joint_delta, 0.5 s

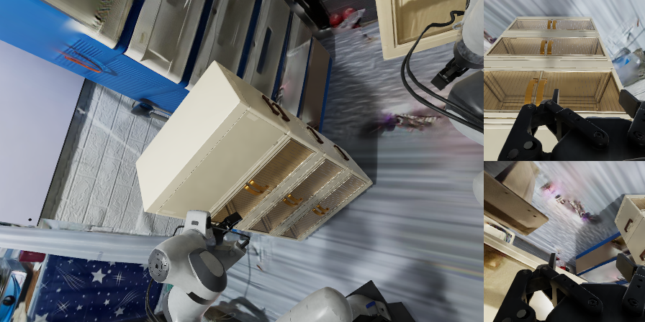R joints -7 -88 -9 -167 -5 107 -10, 245 -356 687, 47 2 -88, 0 100 2, 88. L joints 3 -62 8 -160 4 126 6, 347 365 690, 46 0 -89, 0 100 0, 88. Camera -139 -144 1373, 64 36 -67, -35 -64 -68

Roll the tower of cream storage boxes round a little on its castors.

L471537435480471556438500
